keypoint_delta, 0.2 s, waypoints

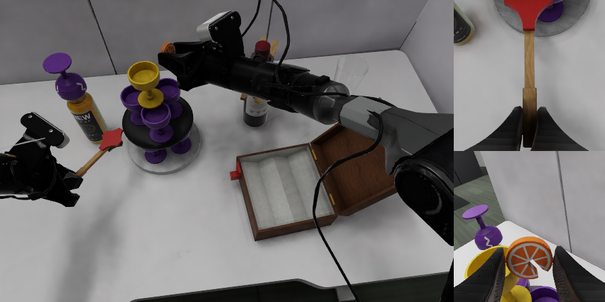R -95 432 455, -88 14 46, 48 26 84, 36. L -280 556 273, 23 90 37, 83 1 -56, 11. Camera 694, 0 86 51, 100 0 0

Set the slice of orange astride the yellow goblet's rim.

R493491515496472482479488473 L500500500491500506509500494
